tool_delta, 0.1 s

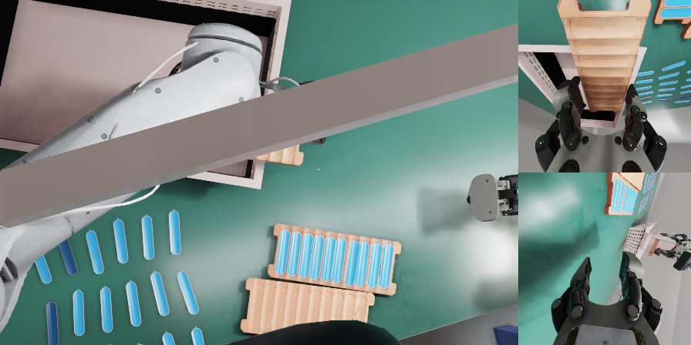R 293 1109 137, -81 59 -5, -59 -81 -4, 52. L -39 1039 225, 1 100 5, -15 5 -99, 73. Camera 1186, 0 99 16, 100 0 0

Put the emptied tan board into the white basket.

R500500500500500500501 L471488499502500500486
